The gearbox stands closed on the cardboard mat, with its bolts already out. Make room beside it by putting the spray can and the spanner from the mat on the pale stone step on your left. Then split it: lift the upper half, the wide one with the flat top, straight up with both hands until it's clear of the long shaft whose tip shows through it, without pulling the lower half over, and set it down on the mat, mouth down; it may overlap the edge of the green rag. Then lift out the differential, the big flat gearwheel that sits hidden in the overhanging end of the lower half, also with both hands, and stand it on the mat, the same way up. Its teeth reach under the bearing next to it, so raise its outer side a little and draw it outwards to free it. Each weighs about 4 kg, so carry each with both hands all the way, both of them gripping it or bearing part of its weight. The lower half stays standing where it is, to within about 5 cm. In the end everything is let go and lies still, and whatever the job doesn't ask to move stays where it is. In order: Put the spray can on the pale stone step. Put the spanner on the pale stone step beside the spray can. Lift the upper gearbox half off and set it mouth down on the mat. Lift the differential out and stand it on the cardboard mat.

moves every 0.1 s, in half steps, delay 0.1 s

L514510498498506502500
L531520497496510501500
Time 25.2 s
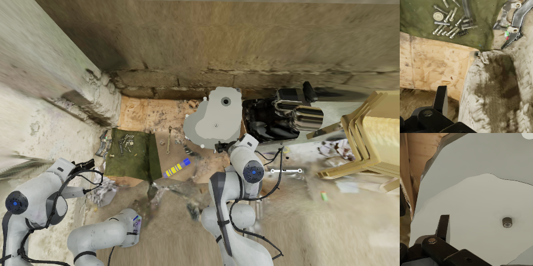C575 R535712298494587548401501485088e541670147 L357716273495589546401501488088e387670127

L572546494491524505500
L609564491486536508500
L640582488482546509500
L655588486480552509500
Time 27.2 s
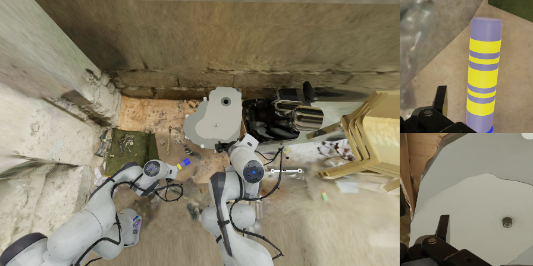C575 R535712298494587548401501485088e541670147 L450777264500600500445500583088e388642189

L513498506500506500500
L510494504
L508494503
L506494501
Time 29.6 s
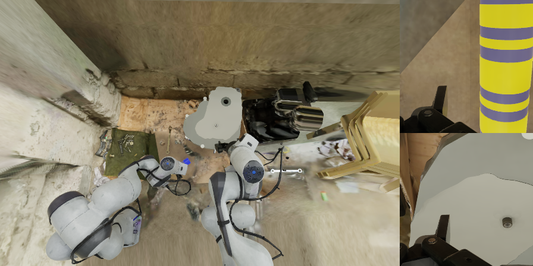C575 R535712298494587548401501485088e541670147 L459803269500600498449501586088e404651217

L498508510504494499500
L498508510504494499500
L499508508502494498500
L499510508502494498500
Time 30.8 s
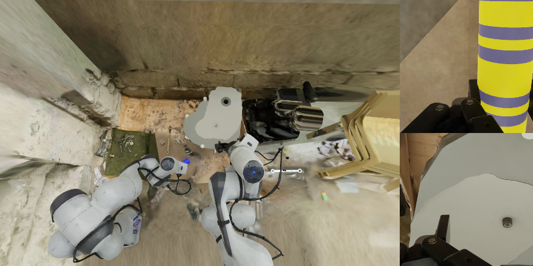C575 R535712298494587548401501485088e541670147 L459805270500600500446500584041e405652219

L500496500500500500460
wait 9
L498482500
L498468500
L498424500
L496384497
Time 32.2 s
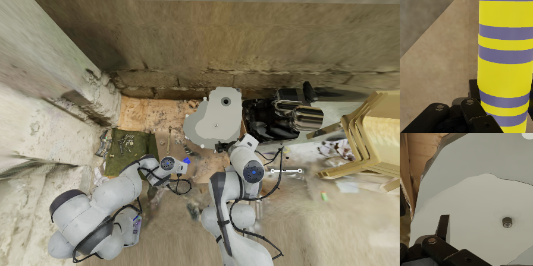C575 R535712298494587548401501485088e541670147 L459802271500600500445500584041e403650216

L475362494
L449356491
L406380492502498498490
L372410490500494498490
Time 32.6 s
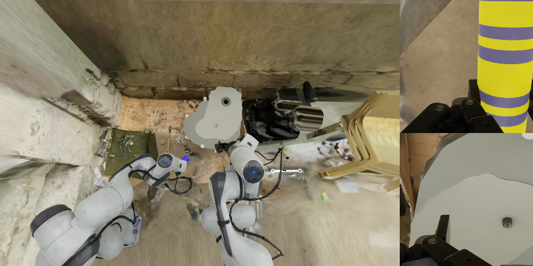C575 R535712298494587548401501485088e541670147 L457782272500600500445500583041e395645203

L338440488500492500490
L317458489500490500490
L311464488500490500490
L313464488500490498490
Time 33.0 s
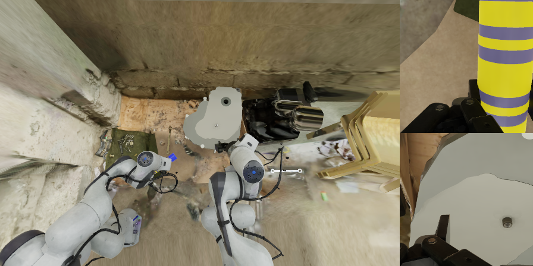C575 R535712298494587548401501485088e541670147 L432775273499600499439500579041e385642188

L318462485502490498490
L320460483502490498490
L321462479504492501490
L324464475504492503490
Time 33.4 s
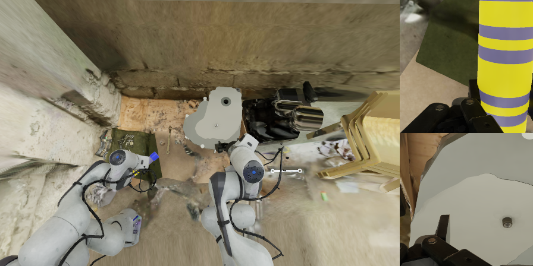C575 R535712298494587548401501485088e541670147 L406770272501600498433502575041e378643175

L325466470504492503490
L326468464504492503490
L323470455504492503490
L321470446504492503490
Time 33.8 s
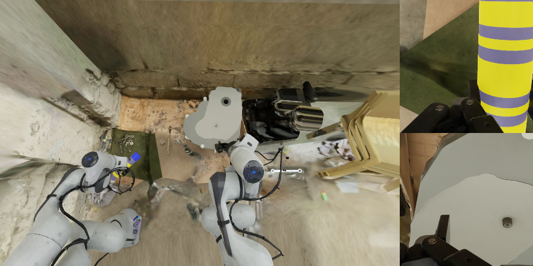C575 R535712298494587548401501485088e541670147 L380765269501600498429502570041e375646162

L323474435504492503490
L326476427504492503490
L331480420504490503490
L336482415504490503490
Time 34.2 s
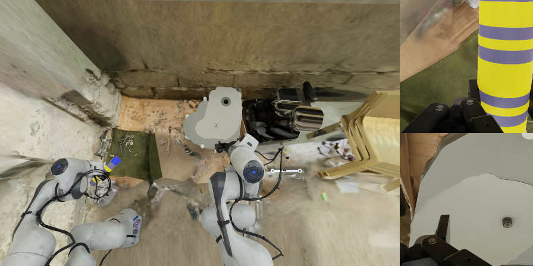C575 R535712298494587548401501485088e541670147 L353762260502600499424502565041e378650153

L341486411501492504490
L343488410501492504490
L345488408501482504490
L343488408499470504490
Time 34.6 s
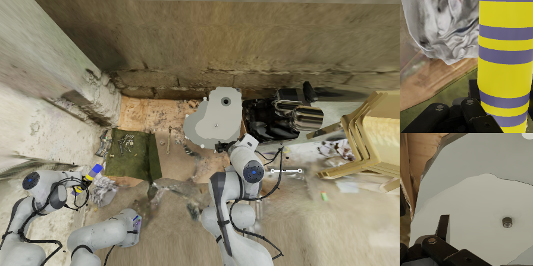C575 R535712298494587548401501485088e541670147 L330762247502600501419501559041e382652148

L344492404497462506490
L345500400495456505490
L341508397493454505490
L340516395491452505490
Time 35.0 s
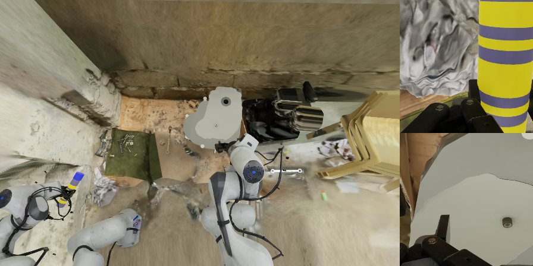C575 R535712298494587548401501485088e541670147 L310761233503600504408501538041e384652149

L335520396491452505490
L334522394489452504490
L348532403487454504490
L364540416487456504490
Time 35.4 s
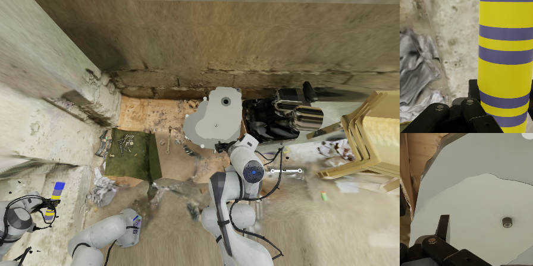C575 R535712298494587548401501485088e541670147 L289763218502600504401501513041e380648157

L400560442489470502490
L427576463489484502490e424476613
L454586482491496503490
L467588490491502503490
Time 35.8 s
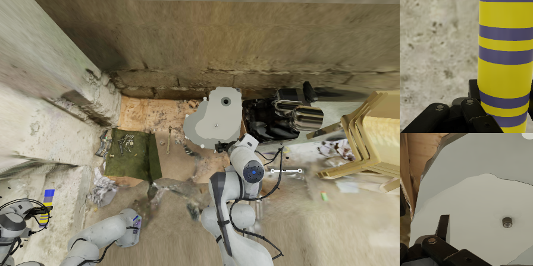C575 R535712298494587548401501485088e541670147 L279773211501600503400501499041e372645169

L475570492493504503490
L479554490493504503490
L482536489493504505490
L484522489495504505490
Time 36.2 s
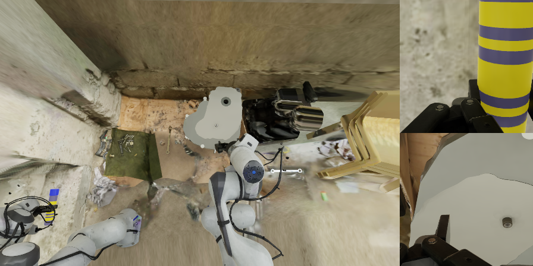C575 R535712298494587548401501485088e541670147 L278782211502600502400502499041e365644178

L486514489495502503490
L500500500500500500490
hold
L502498500
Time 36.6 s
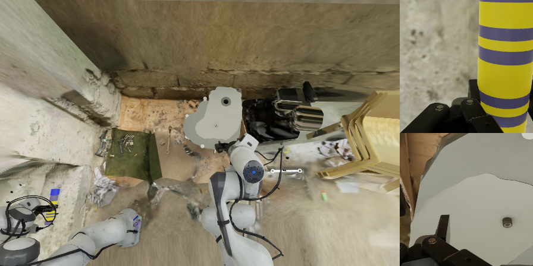C575 R535712298494587548401501485088e541670147 L277782211502600501400502499041e365644181

hold
L502498500500500500531
L502498500500500500531
L502498500500500500531
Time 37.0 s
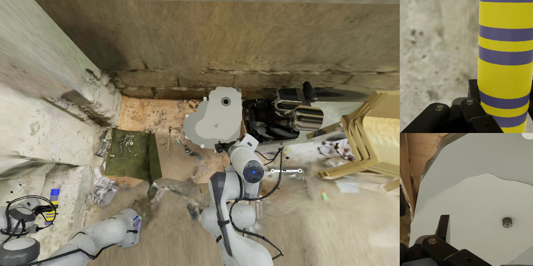C575 R535712298494587548401501485088e541670147 L277782211502600501400502499049e365644181

L500498500500500500522
L500498500500500500510
hold
hold
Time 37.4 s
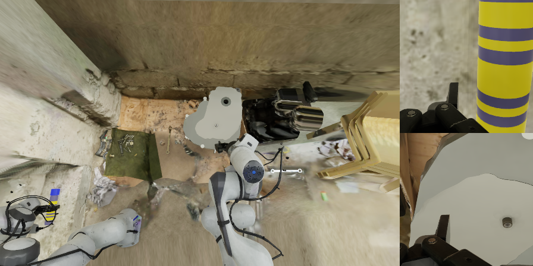C575 R535712298494587548401501485088e541670147 L277782211502600501400502499071e365644180

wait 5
L500482500
L500466500
L502424500
L502388500
L525378519506500501493
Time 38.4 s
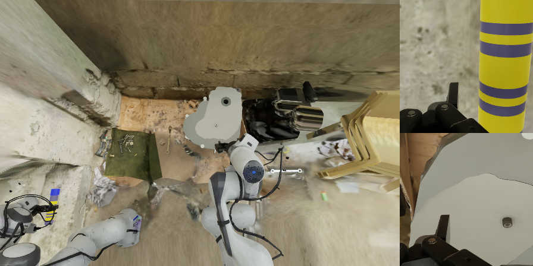C575 R535712298494587548401501485088e541670147 L278775212502600498400502500071e369645173

L549384535508500501493
L592422565508502501494
L627460587
L653492602
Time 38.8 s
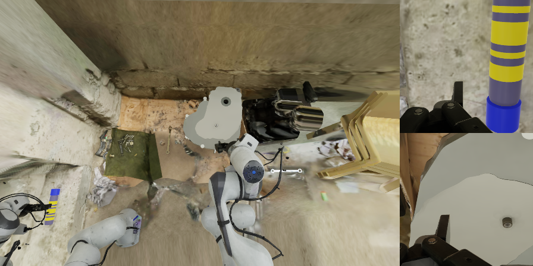C575 R535712298494587548401501485088e541670147 L286759219501600501400501499064e379647159

L666508606500504500500
L665514602
L663512599
L665514600503504496500
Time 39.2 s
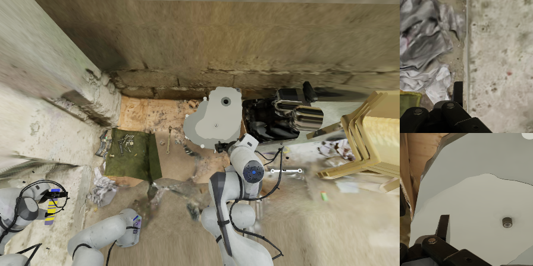C575 R535712298494587548401501485088e541670147 L309758235499600499400499500064e385650152

L671514603503506494500
L679518604503506492500
L683522605501504492500
L685526603501504492500
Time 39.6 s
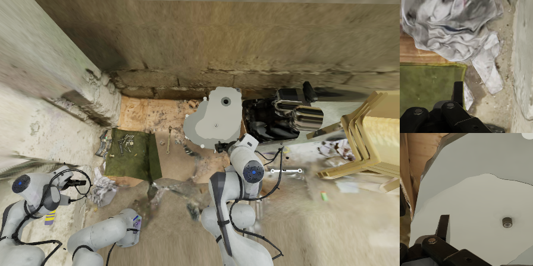C575 R535712298494587548401501485088e541670147 L333758250498600500400498502064e386651150

L683532601501504494500
L687540604501504494500
L690550608499504494500
L681556604495504493500
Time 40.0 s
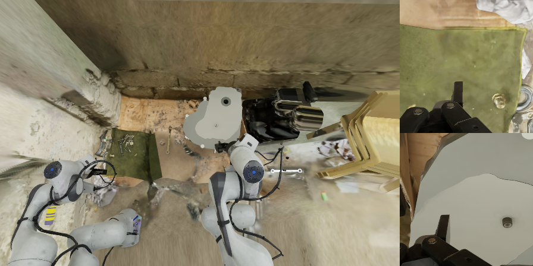C575 R535712298494587548401501485088e541670147 L361759265498600503400497503064e382649154

L667560600493502493500
L657560598491502492500
L655560602491502494500
L661562603491502494500
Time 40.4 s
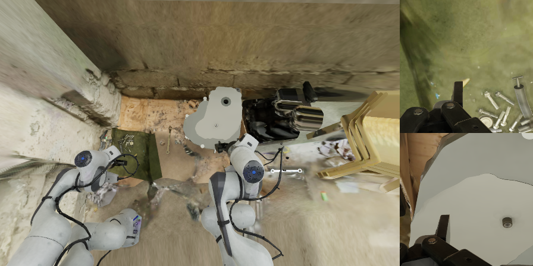C575 R535712298494587548401501485088e541670147 L384763278498600504400497505064e381645169

L668566606491502494500
L675570605491502492500
L677574606489500492500
L677576606489500492500
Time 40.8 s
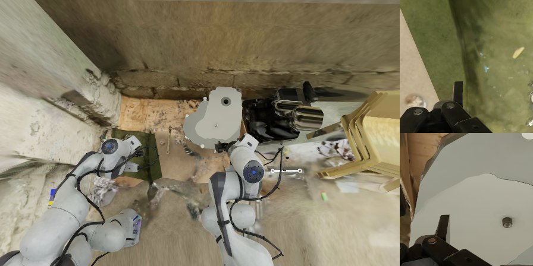C575 R535712298494587548401501485088e541670147 L407767292497600504400497507064e384643189

L678578606489500492500
L665578600491500494500
L650578593491502494500
L613572572492502497500
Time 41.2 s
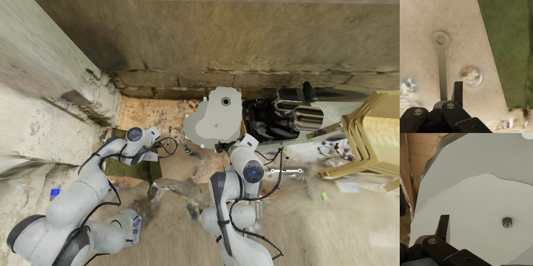C575 R535712298494587548401501485088e541670147 L432771305499600504400499507064e390645208

L580564554492502499500
L545554532492500499500
L524546514492500501500
L511540504492500501500
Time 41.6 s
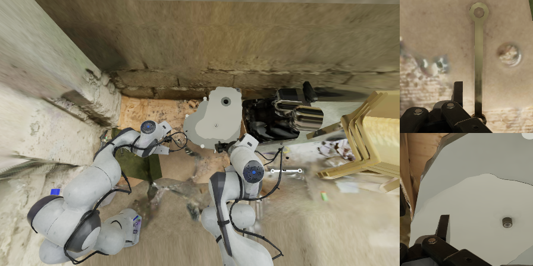C575 R535712298494587548401501485088e541670147 L441774312500600503400500508064e394649218

L509540497492500501500
L509540497492500501500
L509542495492500499500
L509538497494500499500
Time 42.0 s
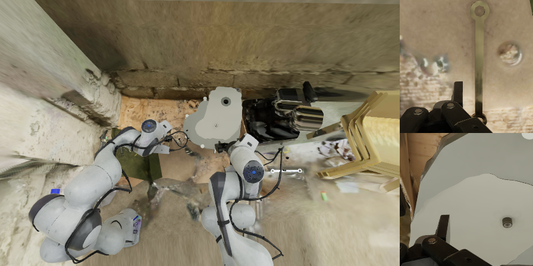C575 R535712298494587548401501485088e541670147 L441775312499600502400499508064e395650220

L508530501
L508518503
L505506505
L504498503
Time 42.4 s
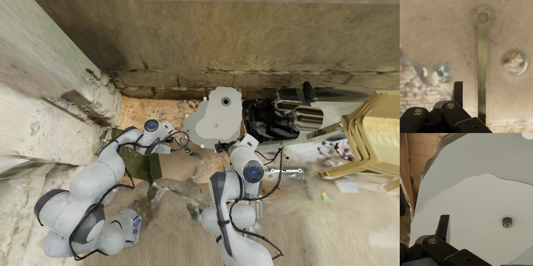C575 R535712298494587548401501485088e541670147 L442780312499600499400499508064e396651223

L502494500
L500494498
L499494496
L497496495
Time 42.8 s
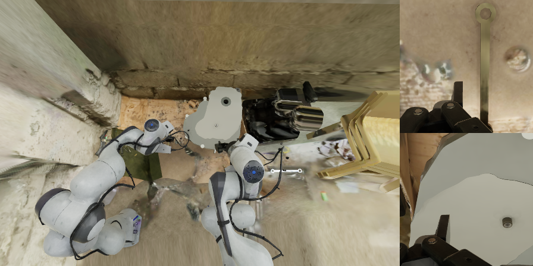C575 R535712298494587548401501485088e541670147 L442780313500600500400500508064e396651223

L497496495
L497496495
L497496495
L497496493
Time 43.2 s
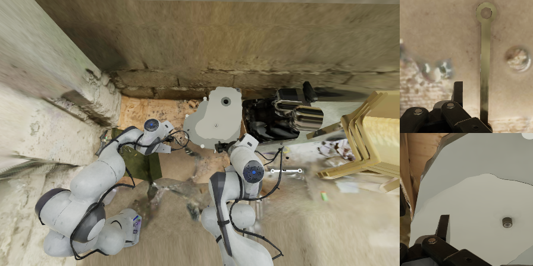C575 R535712298494587548401501485088e541670147 L442780313500600500400500507064e396651223

L497496493
L497496493
L497498495
L497500495
hold
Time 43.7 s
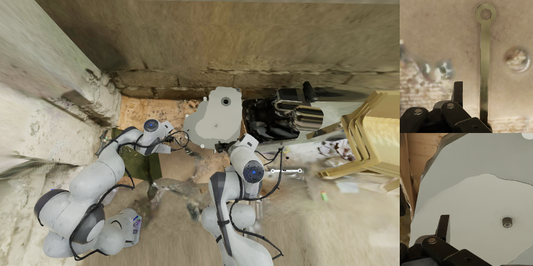C575 R535712298494587548401501485088e541670147 L442779312500600500400500507064e396651223

hold
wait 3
L501508508
L502518513
L503548527
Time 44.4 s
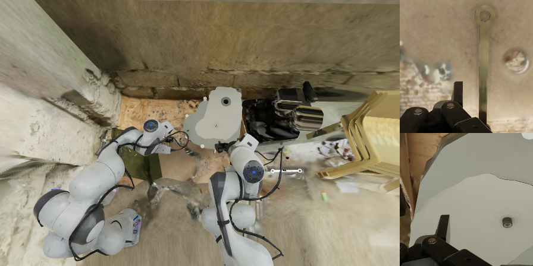C575 R535712298494587548401501485088e541670147 L442779312500600500400500507064e396651223

L507576542498500500500
L508576538
L511588544
L512586549498500502500
